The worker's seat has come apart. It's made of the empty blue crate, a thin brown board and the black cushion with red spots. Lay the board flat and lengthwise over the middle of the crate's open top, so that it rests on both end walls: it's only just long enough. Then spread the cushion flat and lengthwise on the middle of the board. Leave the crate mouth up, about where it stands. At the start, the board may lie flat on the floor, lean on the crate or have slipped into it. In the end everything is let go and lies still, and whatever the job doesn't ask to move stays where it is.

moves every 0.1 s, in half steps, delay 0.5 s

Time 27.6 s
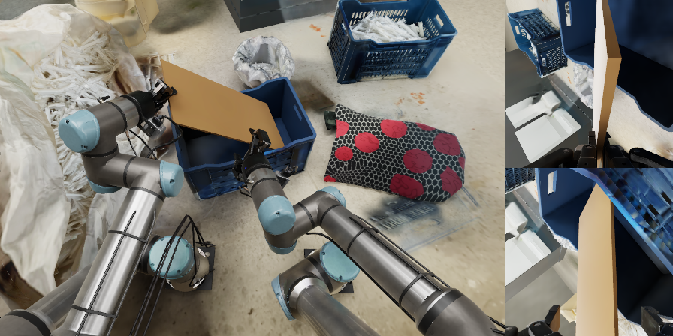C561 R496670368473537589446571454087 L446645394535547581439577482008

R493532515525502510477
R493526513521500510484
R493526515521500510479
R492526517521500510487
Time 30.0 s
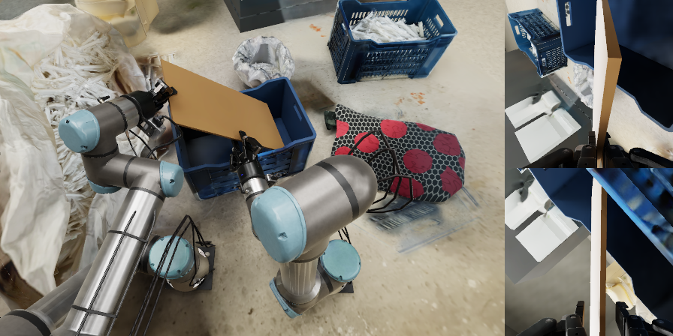C561 R491681380471503596436574479037 L446645394535547581439577482008

R497500510
R497500508
R499500508
R499500508502500500500
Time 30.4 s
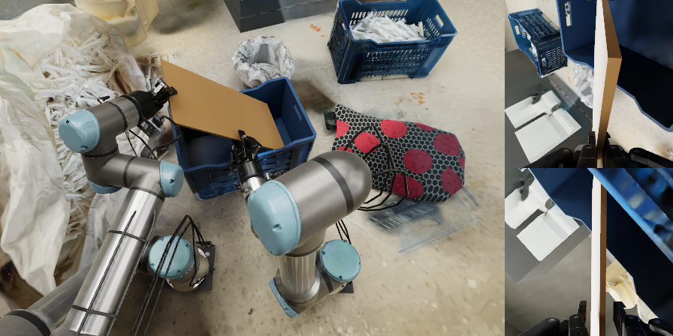C561 R490681381471502596436574480032 L446645394535547581439577482008

R499498510
R497498510504500502500
R497498510
R497500508502500502467
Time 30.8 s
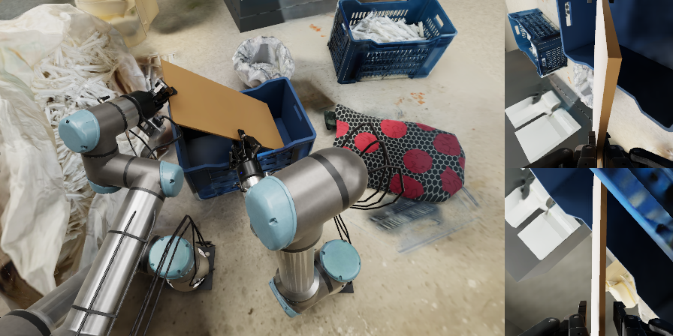C561 R490681382471501596436574480032 L446645394535547581439577482008

R500500504502500500467
R500500504502502500467
hold
R500498502500502500477
